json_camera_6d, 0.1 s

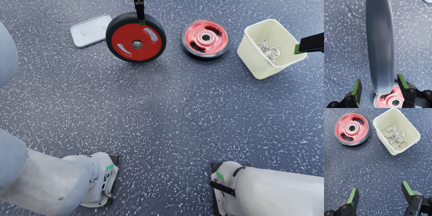R 387 -146 358, 8 -20 98, 100 6 -7, 87. L -87 -381 594, 0 34 94, -15 -93 34, 75. Camera 717, -3 -33 -94
{"right": {"position": [0.387, -0.146, 0.358], "rotation": [0.045, -0.978, -0.203, 0.996, 0.059, -0.066], "gripper": 0.087}, "left": {"position": [-0.087, -0.381, 0.594], "rotation": [-0.989, 0.138, -0.051, -0.147, -0.929, 0.339], "gripper": 0.075}}

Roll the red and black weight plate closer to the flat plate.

{"right": {"position": [0.387, -0.146, 0.358], "rotation": [0.045, -0.978, -0.203, 0.996, 0.059, -0.066], "gripper": 0.087}, "left": {"position": [-0.096, -0.382, 0.592], "rotation": [-0.989, 0.148, -0.020, -0.146, -0.931, 0.335], "gripper": 0.074}}
